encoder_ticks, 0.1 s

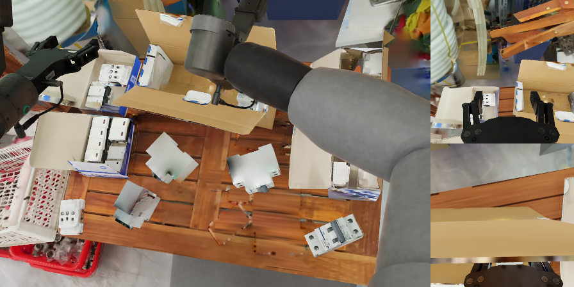R joints 57 11 -85 -65 133 16 -71, 470 -36 73, 20 -5 -98, -24 -97 0, 37. L joints 7 16 0 -125 -19 61 3, 474 225 276, 82 -10 -56, -14 -99 -3, 72. Camera 126 -187 839, 28 26 -92, 6 -97 -25
2695,2172,1080,1305,3556,2230,1240,37,2123,2228,2043,620,1835,2744,2081,72

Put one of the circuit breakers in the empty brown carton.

2698,2174,1081,1299,3559,2229,1236,48,2123,2228,2043,620,1835,2744,2081,72
